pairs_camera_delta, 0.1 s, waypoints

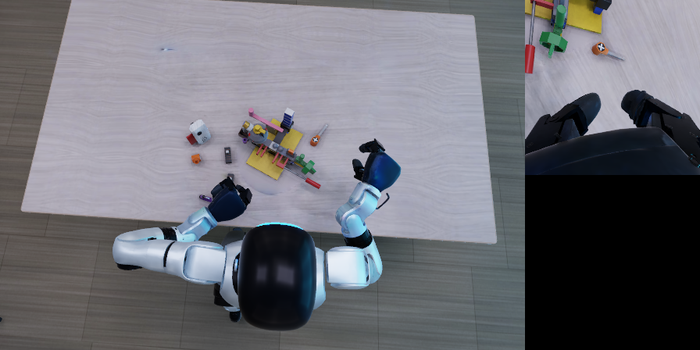R 262 -52 841, -24 -36 90, 41 -88 -25, 21, tips -16 75 127, -15 103 125, -51 51 54. L -89 40 912, -5 -54 84, 98 -18 -5, 27, tips 3 64 127, 3 99 132, 43 43 56. Camera 996, 0 -23 -97

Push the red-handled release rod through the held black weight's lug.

R: position x=+0 y=+0 z=+0 rotation rx=+0.0 ry=-0.1 rz=-0.3 grip=+6 index index_x=+0 index_y=-1 index_z=+0 middle middle_x=+0 middle_y=+0 middle_z=+0 | L: position x=-5 y=+13 z=+33 rotation rx=+16.1 ry=-2.8 rz=+8.5 grip=+12 thumb thumb_x=+0 thumb_y=-1 thumb_z=+0 index index_x=+0 index_y=+1 index_z=+0 middle middle_x=+0 middle_y=+0 middle_z=+0
